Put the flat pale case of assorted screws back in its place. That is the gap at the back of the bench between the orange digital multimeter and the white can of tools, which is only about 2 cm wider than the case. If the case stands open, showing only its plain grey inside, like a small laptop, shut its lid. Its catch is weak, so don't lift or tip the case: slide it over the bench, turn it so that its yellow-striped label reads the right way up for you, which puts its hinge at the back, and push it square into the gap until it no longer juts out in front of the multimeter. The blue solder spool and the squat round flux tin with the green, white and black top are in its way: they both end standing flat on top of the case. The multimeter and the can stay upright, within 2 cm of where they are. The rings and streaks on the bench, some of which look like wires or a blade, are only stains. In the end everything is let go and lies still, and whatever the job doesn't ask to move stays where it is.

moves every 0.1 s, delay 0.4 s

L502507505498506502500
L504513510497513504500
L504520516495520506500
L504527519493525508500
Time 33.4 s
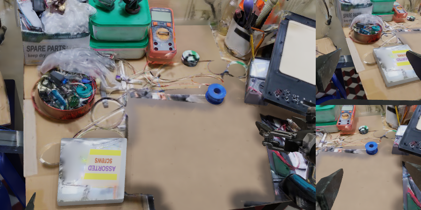C554 R589667367477555580597502526089e672632244 L459674321515530594599499484088e479623174

L503529521493526509500
L502529521493526508500
L503529521493526508500
L502529522493526509500
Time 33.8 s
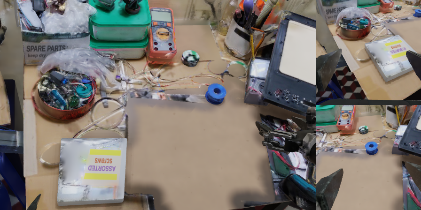C554 R589667367477555580597502526089e672632244 L462681326537538585590505458088e462626183

L504529521493526509500
L503529522493526509500
L503529522493526508500
L502528523493526508500
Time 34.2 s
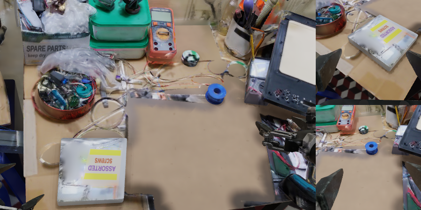C554 R589667367477555580597502526089e672632244 L465693334560551561567509426088e437628205

L501524523494524508500
L502520523495521507500e500510571
L502515518496515504500e499501553
L500511512497510503500
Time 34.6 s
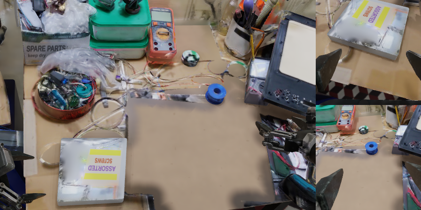C554 R589667367477555580597502526089e672632244 L467705340571564529532506406088e425630233

L499507505498505502500
L500502503
hold
Le497496500
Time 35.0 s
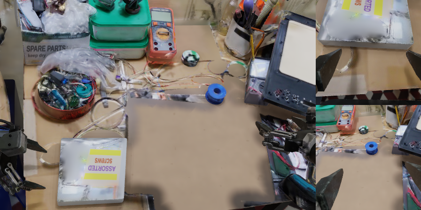C554 R589667367477555580597502526089e672632244 L468711347570571507509502400088e425634255

Le497496500
hold
hold
hold
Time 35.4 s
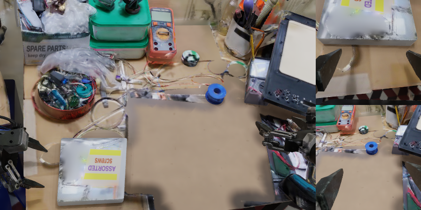C554 R589667367477555580597502526089e672632244 L468712347570571507508501400088e426634258

L503507500
L506515498
Re513485514 L512521496
Re516480518 L516523495e499498503
L520514497e496494503
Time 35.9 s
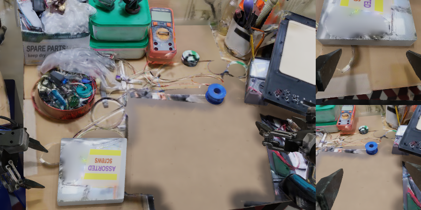C554 R589667367477555580597502526089e672631245 L467712348570571507508502400088e426633258

L520505497
Re510485513 L527499501
Re513481516 L533500502
L540501499500499499500
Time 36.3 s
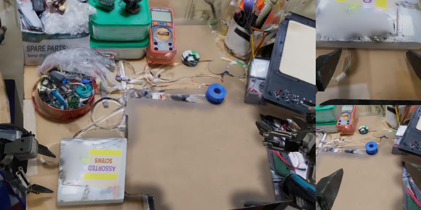C554 R588667367477555580596501526089e676627248 L474720347570571507508502400089e426634259

L542501496500496499500e501502492
L543501492499491499500e499500481
Re508487511 L543500489499487499500
Re508487512 L544499490500485499500
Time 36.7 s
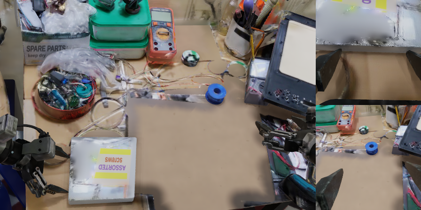C554 R588667367477555580596501526089e677624251 L483719349570571509510502401089e426635258

L544498492500485499500
L544497495500485499500
L545497498500484498500
L545496501500484498500
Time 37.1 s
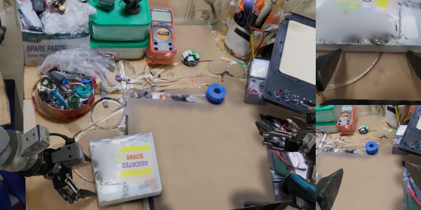C554 R589667367477555580597502526089e679622252 L498720348566572522529502404089e427636251

Re504492507 L544497502500484498500
Re504492507 L543496507500484498500e534530486
L542497508500484499500
L538497511500485499500
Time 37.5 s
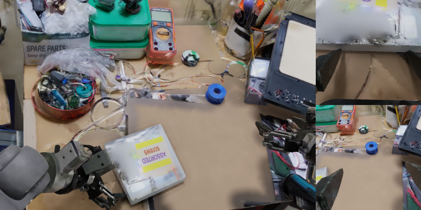C554 R589667366477555580597502526089e680621254 L515720349557572540554503416089e435644242

L535497510500486498500
R499510501 L526494508500492499500
R499520502499499500500 L520491504
R498539503497499499500e494512503 L504479505499506500500
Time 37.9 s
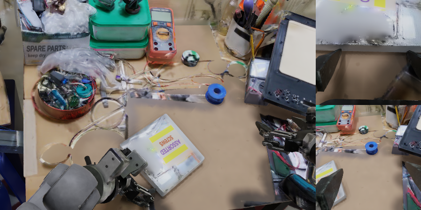C554 R589667367477555580597502526089e680620255 L528720353548571551571503429089e446653238

R498550505496499498500 L498468505500513500500e467483529
R496558504495498498500 L483477529501521503500e456473559
R498559505496498498500 L477492547500528504500
R496557505496499499500 L465502562499528505500
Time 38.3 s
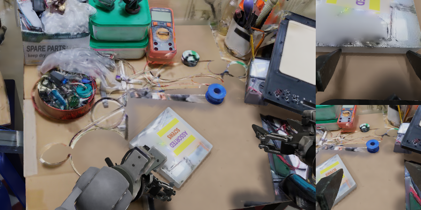C554 R587676368476557579596501528089e678624255 L535715355548572550572501430089e449655246

R494555505497499499500 L462505562498527505500
R490545505 L465507557498524505500
R490538503 L467508553498522505500
R490526502 L474509538498515503500
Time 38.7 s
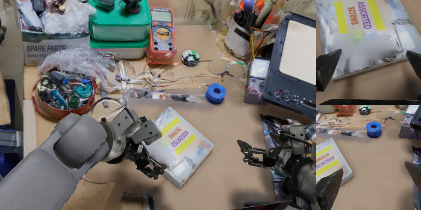C554 R586696369475561576595501530089e674631256 L529710369561573531543502410089e442647268

R494519502 L479507527499508502500
R497509502 L487507510499503502500
R500504501 L495504503
L500502499
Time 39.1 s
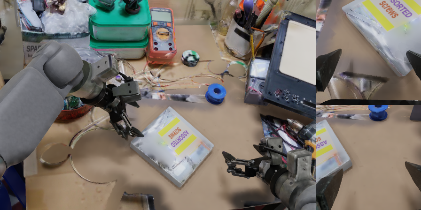C554 R581711371475562575595501531089e668639257 L518711390564576509511503401089e447637296

hold
hold
hold
hold
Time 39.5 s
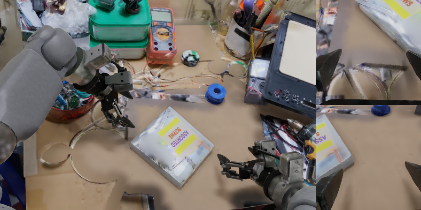C554 R580712371475562575595501531089e665641258 L516713392564577508509502400089e450635302

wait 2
R496510504 L500509500
R492519507 L501519500
R491520507 L503520497
R491514506 L505517493
R493506508 L506509490
R493502508 L507505488499499499500
R499501513 L505502481500497497500
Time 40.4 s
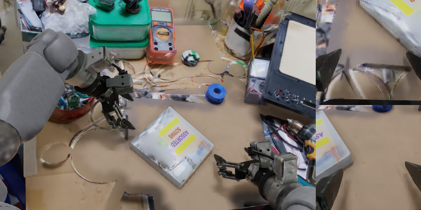C554 R579718373475562575595501531089e663644259 L517717392563577508509502400089e451636302

R503501517 L504501474500496496500
R504499521 L509501466500496495500
R504498523 L514499467501496495500
R501499526 L516500467501491495500
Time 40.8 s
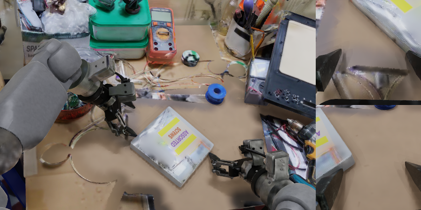C554 R577720377475562575595500531089e660646262 L518719388564576510512503401089e450638297

R498499528 L516499469501486494500
R495499537 L518499467501483494500
R492498544 L518499469501482495500
R490498539 L522497471502481495500
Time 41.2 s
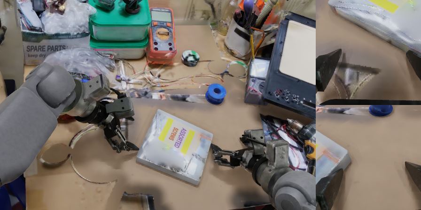C554 R579720387476562575595500531089e658648268 L521720376566572520526503403089e442643280

R488499529 L523497473502481495500
R486501520 L525497475502481495500
R484500517 L526497478502480495500
R485499512 L525494482502484495500
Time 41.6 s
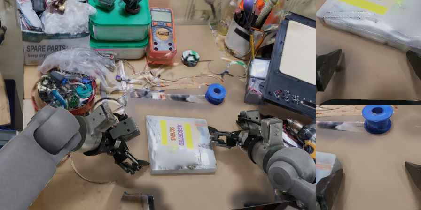C554 R578719400476561575595500530089e653650275 L525720368563568538549503413089e440648262

R486498508 L521492485502488496500
R495488505 L507483492501497499500
R501478504e509490509 L501475492499504500500
R510476487e523486496 L490475517499513503500
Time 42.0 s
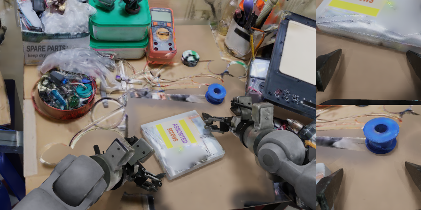C554 R573719408476561575595500530088e648652281 L534720360553564555571502429089e444653246

R515481468 L489481537499521505500
R519495444 L481491560499525508500
R522499435 L480499567497528509500
R524503429 L477502573497528509500
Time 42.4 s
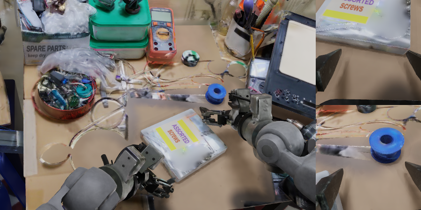C554 R575711406476561575595501530088e653649279 L536712360558565549563501422089e444651253

R524504428 L475503574497528509500
R518506444 L478508556497520508500
R512508461 L481510540497511506500
R506504482 L487510518498504503500
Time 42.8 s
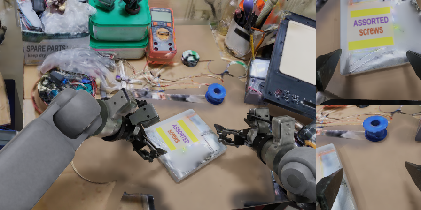C554 R582710386476561576595501530088e663642269 L532710381566571523530503405089e445644281

R502502493 L492505506
L496503499
L498501499
L498501499
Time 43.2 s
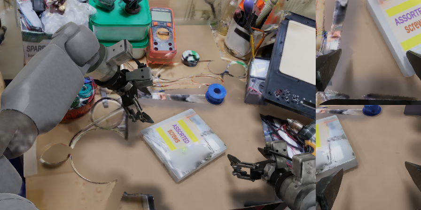C554 R588713369475562575595501531088e671634259 L527712397564576508509502400089e456634307

L498501499
L498501499
hold
hold
hold
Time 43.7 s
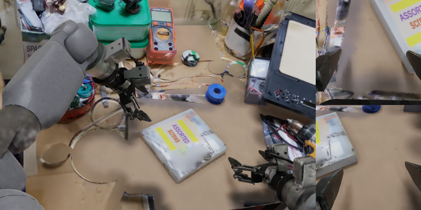C554 R588712369475562575595501531088e672634259 L526712397564577508509502400089e457634308

hold
R496510504500502500500 L499509507
R492519509500504500500 L498517515
R492521509499505500500 L501518509
R494515508499505500500 L503514499
R495507509500503500500 L504508491
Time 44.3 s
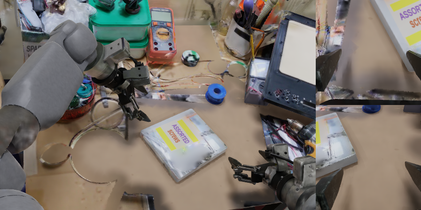C554 R587713370476561575595500530088e670636259 L526714398564577508509502400089e458634309

R496504510 L505504487
R503502515500502500500 L502500483500500498500
R507501518500504500500 L501498477500500497500
R507499522500505500500 L503499471500500496500
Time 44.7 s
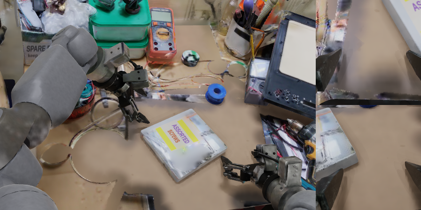C554 R584719374481562576597501524088e664643260 L527720398564577507509502400089e460635309

R505499523500505500500 L507498470501501496500
R503499525500504500500 L512498470501501496500
R501500525500504500500 L515498471500501496500
R500499535501505500500 L518498472500501496500
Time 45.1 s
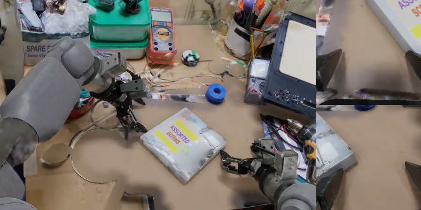C554 R586719380485562577598501519088e661646263 L525720389566575508510502401089e454638301

R499499544500505500500 L518498474500500496500
R507488536500503501500 L523497479500502496500
R514476524501502501500 L528497484501504497500
R512472515 L537497490501506498500
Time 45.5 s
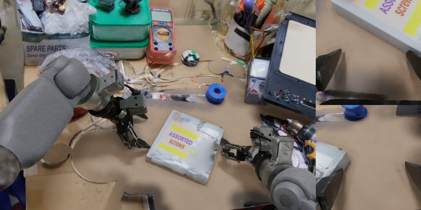C554 R587720389489562578599500514088e657649267 L529720379569572508510502400089e449641294

R502470513 L545498490500508499500
R486475517 L545498495500505499500
R477480522 L539497502
R467487525 L530498502
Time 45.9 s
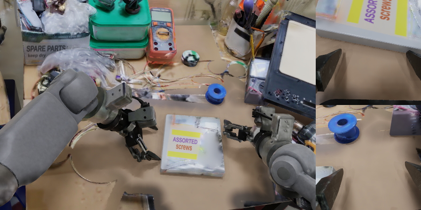C554 R591712400492562578599501510088e653651274 L540720371571570504504502400089e451644291

R466491526e476505534 L526498501
R475493520e485499529 L515498502
R486493514 L510498502
R495498506 L505498502
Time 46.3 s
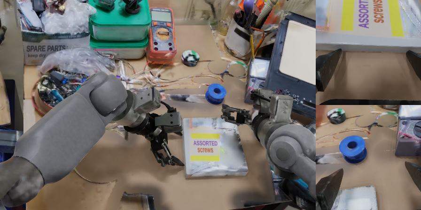C554 R584706407492562578599501510088e650651279 L553720370572570502501501400089e456646294

R498501501 L503498502
L503498502
L503498502
L502498502
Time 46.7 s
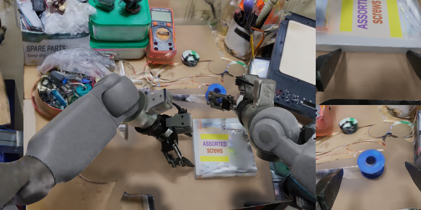C554 R576703413491561578599501510088e645652287 L557720370572570502501501400089e459647295

L502498502
L502498501
L502499501
hold
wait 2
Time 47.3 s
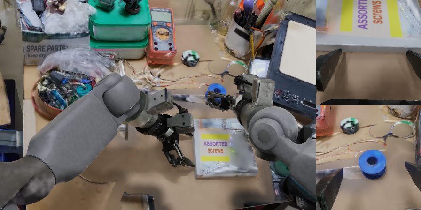C554 R576704412491562578599501510088e645652287 L557720371572570502501502400089e459647295

hold
R499508508 L487491500
R498516515 L475482499
R498524519 L457472496500496500500
R498527520 L451465490501492499500
R498524516e490498515 L449464478501486498500
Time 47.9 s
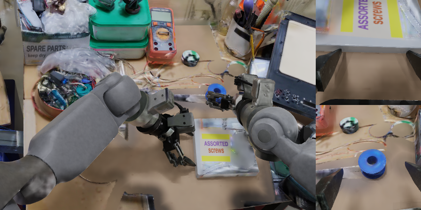C554 R577705413491562578599501510088e644653288 L557719370572569501500502400089e456646294

R498519512e492498513 L451465471501483497500
R498513509 L454466467501483496500
R498509506 L455466469501483496500e467483429
R498504503 L465475475501487498500e477484445
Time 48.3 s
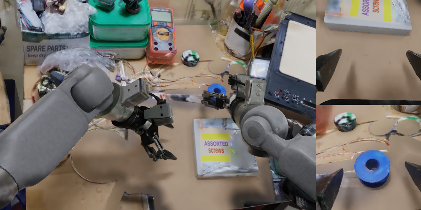C554 R576714421491562578599501510088e640653292 L537706368572569511514502401089e442641282

R498501501 L476482481501491499500
L489490490500496499500
L495498495
hold
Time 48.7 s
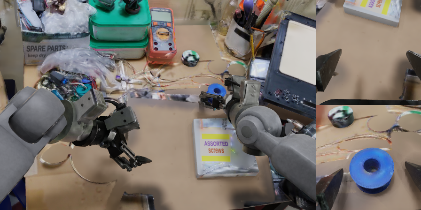C554 R576718423492562578599501510088e638653295 L519694358570565529536502407089e428636260

hold
hold
hold
hold
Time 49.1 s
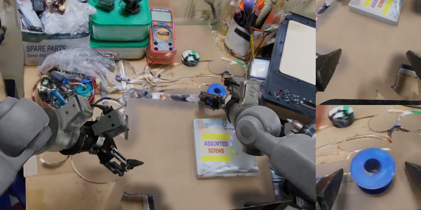C554 R576718423491562578599501510088e638653295 L517692355570565531540502408089e425633253

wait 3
R500500500500500500460
R500500500500500500460
R500500500500500500463
R500500500500500500483
R500500500500500500490
R500500500500500500490
R500500500500500500490
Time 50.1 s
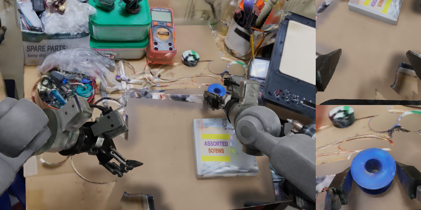C554 R576718423491562578599501510054e638653295 L517692355570565531540502408089e425633252

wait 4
R501488497
R501476493
R503467481
R505468470
R508482453
R510492443
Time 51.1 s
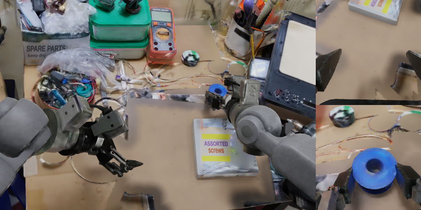C554 R576715422492562578599501510054e640652293 L517692355570565531540502408089e425633252

R510503443e531490467
R509505450e526489472
R505509467
R502513479
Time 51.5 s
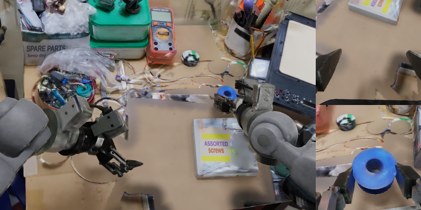C554 R579706406492561578600501510054e649650284 L517692355570565531540502408089e425633252

R501511489
R501509493
R501505497
R501502499
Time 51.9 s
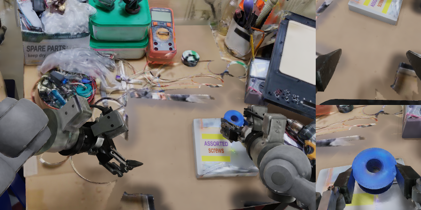C554 R581710392491562578599501510054e656648275 L517692355570565531540502408089e425633252

hold
hold
R500500500500500500519
R500500500500500500519
